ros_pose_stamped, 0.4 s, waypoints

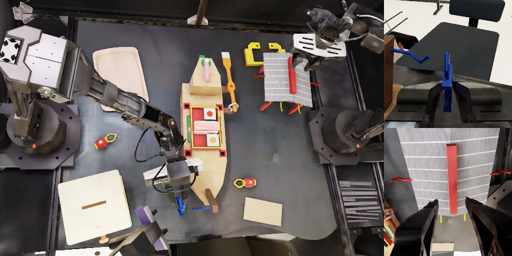R 167 -271 182, 0 0 -100, -12 -99 0, 37. L -212 91 95, -87 -22 -45, -25 97 0, 10. Camera -255 197 861, 31 -18 -93, -4 -98 18
right_pose: {position: {x: 0.1672, y: -0.2709, z: 0.1820}, orientation: {x: 0.998, y: -0.062, z: -0.002, w: 0.000}}
right_gripper: {position: 0.0371}
left_pose: {position: {x: -0.2117, y: 0.0910, z: 0.0952}, orientation: {x: 0.105, y: -0.845, z: 0.066, w: 0.521}}
left_gripper: {position: 0.0099}

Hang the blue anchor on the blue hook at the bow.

right_pose: {position: {x: 0.1672, y: -0.2708, z: 0.1821}, orientation: {x: 0.998, y: -0.062, z: -0.002, w: 0.001}}
right_gripper: {position: 0.0380}
left_pose: {position: {x: -0.2188, y: 0.0871, z: 0.0960}, orientation: {x: 0.104, y: -0.840, z: 0.066, w: 0.529}}
left_gripper: {position: 0.0000}
